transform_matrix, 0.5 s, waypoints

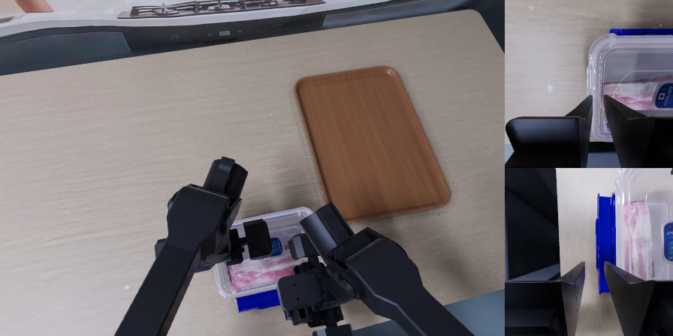R 207 -96 83, -1 35 -94, 100 -4 -2, 23. L 312 29 83, -2 -1 -100, -3 -100 1, 12. Camera 153 8 779, 42 -11 -90, -24 -97 1
right matrix: 0.047 0.999 -0.007 0.207 0.934 -0.041 0.354 -0.096 0.353 -0.023 -0.935 0.083; gripper: 0.023
left matrix: 0.999 -0.035 -0.020 0.312 -0.035 -0.999 -0.007 0.029 -0.020 0.008 -1.000 0.083; gripper: 0.012

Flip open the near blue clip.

right matrix: 0.047 0.999 -0.008 0.203 0.933 -0.041 0.357 -0.096 0.356 -0.024 -0.934 0.110; gripper: 0.024
left matrix: 0.999 -0.037 -0.030 0.311 -0.037 -0.999 -0.003 0.031 -0.029 0.005 -1.000 0.080; gripper: 0.000
